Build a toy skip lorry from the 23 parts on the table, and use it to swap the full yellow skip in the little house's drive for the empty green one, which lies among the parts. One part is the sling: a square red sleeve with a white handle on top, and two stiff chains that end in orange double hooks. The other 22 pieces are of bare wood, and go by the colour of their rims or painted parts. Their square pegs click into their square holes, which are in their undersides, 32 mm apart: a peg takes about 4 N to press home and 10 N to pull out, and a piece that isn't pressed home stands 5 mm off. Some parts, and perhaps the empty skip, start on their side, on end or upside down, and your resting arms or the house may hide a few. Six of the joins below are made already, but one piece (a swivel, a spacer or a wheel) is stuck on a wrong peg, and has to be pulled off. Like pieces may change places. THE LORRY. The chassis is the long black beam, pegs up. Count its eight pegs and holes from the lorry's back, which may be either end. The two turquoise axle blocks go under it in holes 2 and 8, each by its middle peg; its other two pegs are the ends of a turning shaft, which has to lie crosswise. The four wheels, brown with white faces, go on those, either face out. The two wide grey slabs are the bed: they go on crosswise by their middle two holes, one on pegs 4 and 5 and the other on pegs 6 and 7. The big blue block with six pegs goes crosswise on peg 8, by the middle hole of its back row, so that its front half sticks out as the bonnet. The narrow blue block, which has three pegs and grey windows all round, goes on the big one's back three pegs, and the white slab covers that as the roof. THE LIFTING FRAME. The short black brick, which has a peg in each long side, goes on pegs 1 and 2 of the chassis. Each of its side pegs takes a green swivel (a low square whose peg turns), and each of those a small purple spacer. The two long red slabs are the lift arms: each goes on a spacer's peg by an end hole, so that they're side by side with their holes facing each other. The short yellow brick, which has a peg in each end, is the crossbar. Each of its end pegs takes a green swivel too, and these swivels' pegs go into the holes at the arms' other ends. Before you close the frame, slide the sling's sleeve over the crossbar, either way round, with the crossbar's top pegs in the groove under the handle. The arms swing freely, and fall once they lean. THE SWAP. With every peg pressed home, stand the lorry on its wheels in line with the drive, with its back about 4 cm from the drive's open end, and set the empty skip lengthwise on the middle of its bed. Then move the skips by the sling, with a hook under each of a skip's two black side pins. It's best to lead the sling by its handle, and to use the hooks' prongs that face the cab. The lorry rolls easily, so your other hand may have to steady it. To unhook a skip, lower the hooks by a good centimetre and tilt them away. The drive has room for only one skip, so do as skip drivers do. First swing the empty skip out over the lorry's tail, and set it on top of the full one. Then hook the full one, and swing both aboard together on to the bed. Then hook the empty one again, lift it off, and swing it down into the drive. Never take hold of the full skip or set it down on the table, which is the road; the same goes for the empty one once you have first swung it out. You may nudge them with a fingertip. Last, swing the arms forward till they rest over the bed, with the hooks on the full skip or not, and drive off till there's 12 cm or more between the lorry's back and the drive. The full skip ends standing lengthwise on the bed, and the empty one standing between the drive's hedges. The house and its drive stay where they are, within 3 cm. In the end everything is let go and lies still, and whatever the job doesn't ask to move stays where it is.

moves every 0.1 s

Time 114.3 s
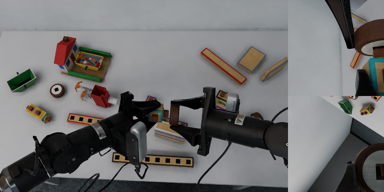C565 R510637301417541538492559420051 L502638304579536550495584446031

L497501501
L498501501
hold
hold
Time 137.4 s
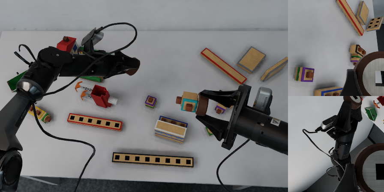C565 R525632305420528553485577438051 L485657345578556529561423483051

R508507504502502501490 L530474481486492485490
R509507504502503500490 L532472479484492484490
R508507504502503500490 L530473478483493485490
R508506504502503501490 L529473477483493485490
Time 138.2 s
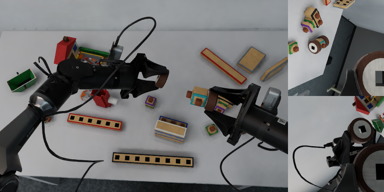C565 R532636309424526560481579442051 L506646328588543519537412529051

R505504501 L515479483488496490490
R504504500501501501490 L512480485489497492490
R504504500502501501490 L510481486490497492490
R504504501 L510481485490498492490
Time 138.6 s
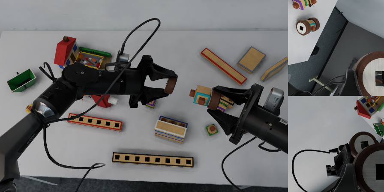C565 R534637310426525562480580444051 L510643322591539516529415544051

R503502500 L508483488493498494490
R501502499501501501490 L507485490495499495490
R499502499 L506486492497499496490
R498502500 L506486493497499496490
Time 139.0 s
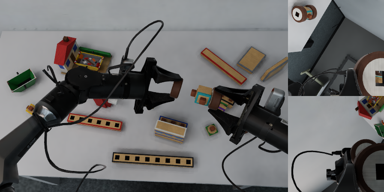C565 R534637310426525563480581444051 L513641319592537514525418551051

R498501501 L505486494498499496490
R499502502 L505487494498499496490
R499502502 L505487494498499497490
R499502502 L504487495499499497490
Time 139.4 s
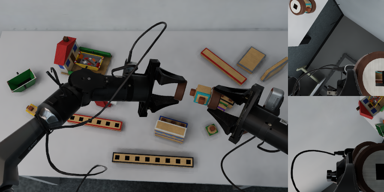C565 R533637310426524563479581445051 L516641317592536513524420555051

R499502501 L502487497
L499488499
L499488500
L498488500
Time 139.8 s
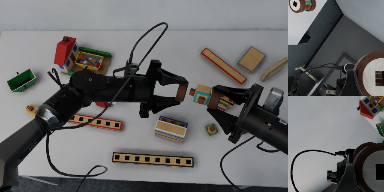C565 R533637311426524563479581445051 L516640316593535513523420556051

L498489500
L499490500
L499493501
L499495501
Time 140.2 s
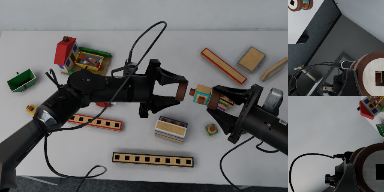C565 R533637311426523563479581445051 L516639316593534513522419555051

L500496501
L500497501
hold
hold
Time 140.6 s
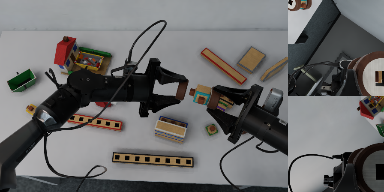C565 R533637311426523563479581445051 L516638316593534513522419554051

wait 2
L503500499
L506500498
L506500498500501500490
L506500498
L506501498
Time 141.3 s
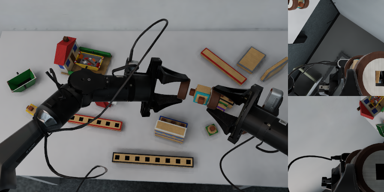C565 R533637311426523563479581445051 L517636316593533514521418554051

L506503499
L506505499
L504506500
L503507500
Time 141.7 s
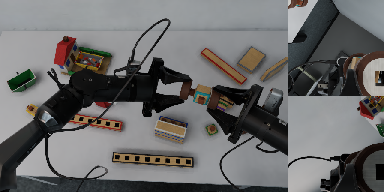C565 R533637311426523563479581445051 L518636315594533513521418553051

L503506500
L503506500
L502506500
L502505500
L501504499
L501502499
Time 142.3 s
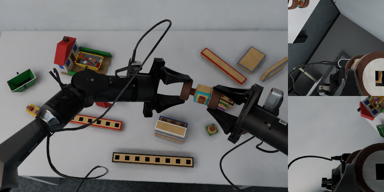C565 R534638311427523564479581446051 L518637316593533514521418554051

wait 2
L500503498
L501505497
L500505497
L500504497
L500504497
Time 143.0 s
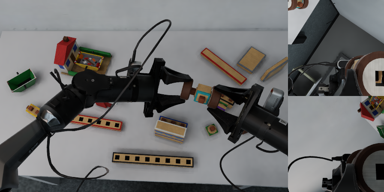C565 R534638311427524564478581446051 L519637316593533514521418554051

L500504497
L500504497
L500504497
L500503497
L500502497
hold
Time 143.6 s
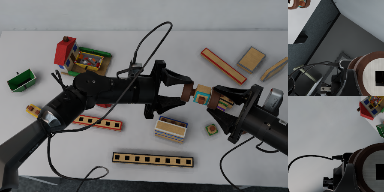C565 R533638311427524564479581445051 L519638315593533514521419554051

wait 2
R500499500 L501500498500501501490
R499499499 L502500496499501500490
R498499498500499500490 L504500494499502500490
R497499498 L505501493
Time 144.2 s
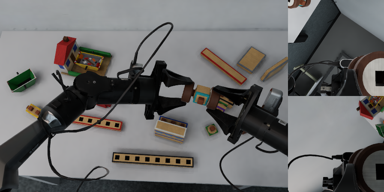C565 R533638311426524563479581445051 L519638315593533513522419554051

R497499498500498501490 L506500492499503500490
R496499498 L508500490498504500490
R495498496500497501490 L509500489498505500490
R495497495500497502490 L510500487498505499490
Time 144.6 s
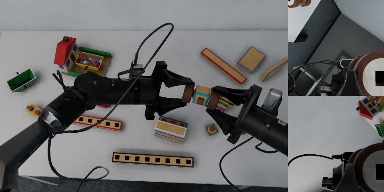C565 R533638310426524563480581445051 L520638314593534513522419555051

R494497495499496502490 L511500485498506499490
R493497495499496502490 L512500485498506499490
R493496494500496502490 L513500484498507499490
R492495493500495502490 L514500482498508499490
R492495493500495502490 L514500482498507499490
R492495493500495502490 L514500482498507499490
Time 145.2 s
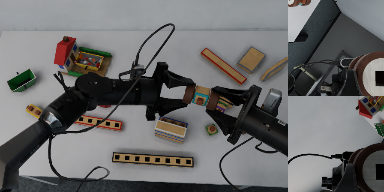C565 R533638310426524563480581445051 L520638314593534513522419554051

R492495493500495502490 L513500482498507499490
R492495493500495502490 L513500482498508499490
R492495493500495502490 L513500482498508499490
R492495493500495502490 L513500482498508499490
R492495493500495502490 L513500482498508499490
R492495492500495502490 L513500482498508499490
R494495494500497502490 L509500487498506499490
R496496496500498501490 L505500491499504500490
R496497497 L505500491499504500490
R498497498500499501490 L503500494499503500490
R499497499 L501500496
R500498500501500501490 L499499498499502500490
R501499501 L498499500500501500490
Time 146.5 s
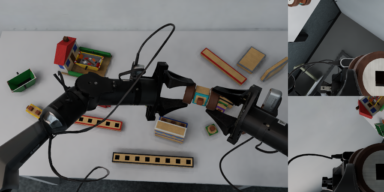C565 R533638310426524563480581445051 L520638314593533513522419554051

R502499502501501500490 L497499503500500500490
R503499502500502500490 L495499505501499501490
R502499502 L496499504
R502499502 L496499504
R503500503 L496499503
R503500503 L496499503
R503500503 L496499504
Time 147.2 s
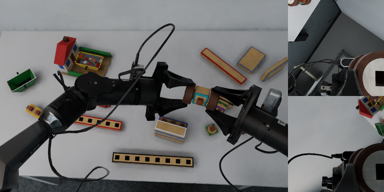C565 R533638310426523563480581445051 L520638314593533512522419555051

R502500502 L496499504
R502500502 L497499504
R502500502 L497499504
R502500502 L498499504
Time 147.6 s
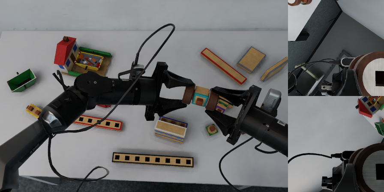C565 R532638310425524562479581445051 L520638314593534512523419554051

R502500502 L498499504
R502500502 L498499504
R500500501 L500498500500500499490
R498500499500499500490 L502497497
L502497498
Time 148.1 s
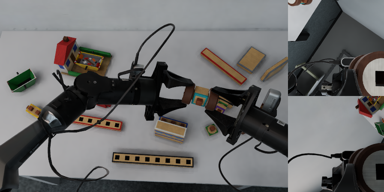C565 R532638310425524562479581445051 L520638314593534511523419554051

L502497498
R499499499500499500527 L502497498
R499499499500499500527 L502497498
R499499499500500500521 L502497498
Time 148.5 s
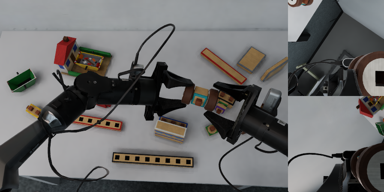C565 R532637310426523563479581445074 L519638314593535511523419554051

L502496498
L502496497
L502497498
L502498499
